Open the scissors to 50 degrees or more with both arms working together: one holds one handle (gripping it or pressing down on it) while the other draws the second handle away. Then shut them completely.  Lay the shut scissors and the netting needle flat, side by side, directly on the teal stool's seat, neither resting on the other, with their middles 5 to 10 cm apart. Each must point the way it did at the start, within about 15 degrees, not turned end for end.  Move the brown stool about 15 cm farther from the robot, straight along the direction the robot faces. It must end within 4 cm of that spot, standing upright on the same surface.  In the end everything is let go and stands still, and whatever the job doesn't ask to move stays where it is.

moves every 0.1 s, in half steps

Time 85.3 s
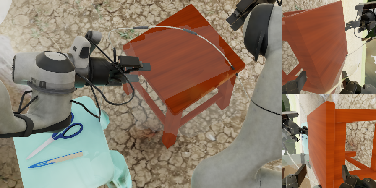C568 R566772413429544446536590526072e580687356 L505772377589542516542409505073e413663286

R500498504 L459534478489498502500
L465534478489498502500
L471534480490498503500
L477534481490498503500
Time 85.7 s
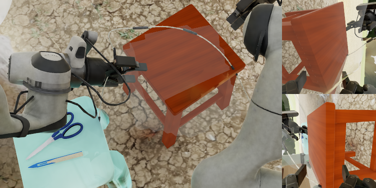C568 R566772413429545446536589527072e580687356 L503772376589543516542410506073e413662285

L480534480491498501500
L480534480491498501500
L480534480491498501500
R498496499 L484530481493500502500
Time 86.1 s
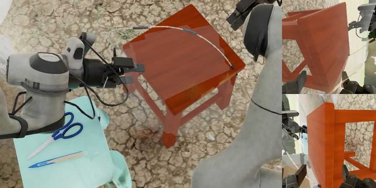C568 R566772413429545446536589527072e580688356 L501774376589543516543410507073e413662285

R498496499 L491524484493500502500
R498496499 L500514489
R498496499 L506506496
L507502498
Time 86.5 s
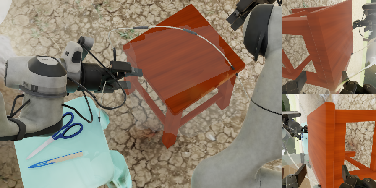C568 R566772413429544446536590527072e580688356 L499777374589544515543410510073e412663285

L506500502
hold
L499500504
L498500506
L498500506
L498500506
L498500506
L499500504
L499500504
L499498504
hold
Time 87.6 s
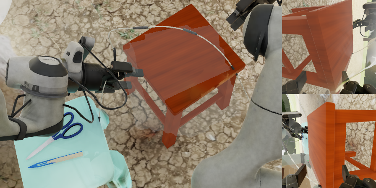C568 R566772413429544446535590527072e580688356 L500777374588544515543410510073e413663286

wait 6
R491506496500504500500 L511500504
R481514495 L521498508503500499500
R466524487500506500500 L534502511
R457532484500506500500 L544504515505500498500
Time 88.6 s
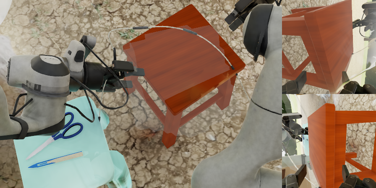C568 R564773413427543447535590525072e580688356 L501777374588545514544411509073e413663286

R454534480501506498500 L547506516505498498500
R455528478 L545506517504498495500
R461520479 L539506517503496493500
R467514481 L533504515503496493500
